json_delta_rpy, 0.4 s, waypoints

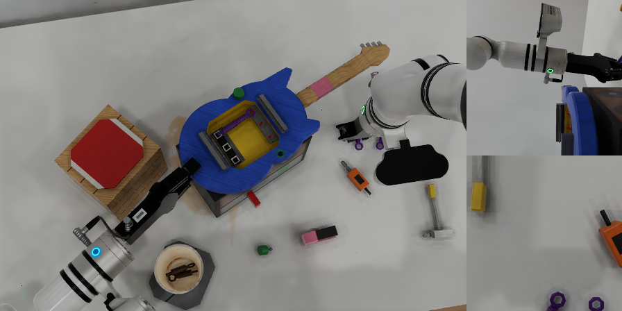R 397 -265 12, 14 -1 -99, 7 100 0, 17. L 360 17 151, 54 -84 0, 0 0 -100, 18. Camera 109 15 1037, 28 -6 -96, -22 -97 0

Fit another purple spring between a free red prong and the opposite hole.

{"right": {"position": {"x": -1.2, "y": -0.8, "z": -0.2}, "rotation": {"roll": 0.0, "pitch": 0.0, "yaw": 0.5}, "grip": 0.00}, "left": {"position": {"x": -0.2, "y": 0.1, "z": 0.0}, "rotation": {"roll": 0.1, "pitch": 0.0, "yaw": 0.0}, "grip": 0.00}}
